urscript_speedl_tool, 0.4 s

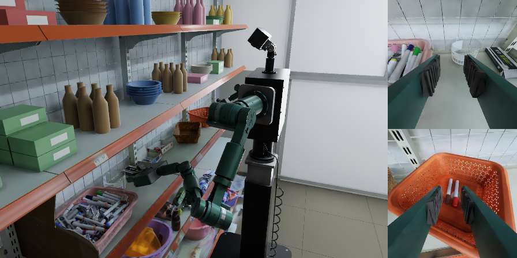R 161 646 2245, -72 58 39, 48 1 88, 28. L -281 656 1151, -82 41 41, 44 0 90, 32. Camera 779, 0 34 94, 100 0 0

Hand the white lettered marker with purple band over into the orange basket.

speedl(in_tool([0.000, 0.000, 0.000, 0.00, 0.00, 0.00]), a=5) # right
rq_move(166) # right
speedl(in_tool([-0.004, -0.056, -0.013, 0.05, -0.03, -0.03]), a=5) # left
rq_move(158) # left
